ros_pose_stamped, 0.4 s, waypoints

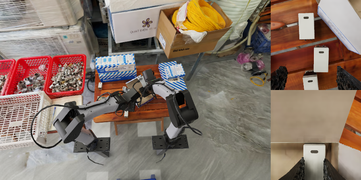R 326 -102 49, 33 18 -93, 50 -87 1, 22. L 219 17 75, 36 -7 -93, -19 -98 0, 61. Camera -166 -27 983, 48 -1 -88, -3 -100 -1
right_pose: {position: {x: 0.3258, y: -0.1016, z: 0.0486}, orientation: {x: -0.948, y: -0.254, z: -0.188, w: 0.044}}
right_gripper: {position: 0.0224}
left_pose: {position: {x: 0.2185, y: 0.0171, z: 0.0750}, orientation: {x: 0.978, y: -0.095, z: 0.187, w: 0.019}}
left_gripper: {position: 0.0614}

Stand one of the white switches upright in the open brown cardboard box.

right_pose: {position: {x: 0.3271, y: -0.1033, z: 0.0400}, orientation: {x: -0.947, y: -0.262, z: -0.180, w: 0.049}}
right_gripper: {position: 0.0122}
left_pose: {position: {x: 0.2187, y: 0.0170, z: 0.0753}, orientation: {x: 0.978, y: -0.095, z: 0.187, w: 0.019}}
left_gripper: {position: 0.0601}
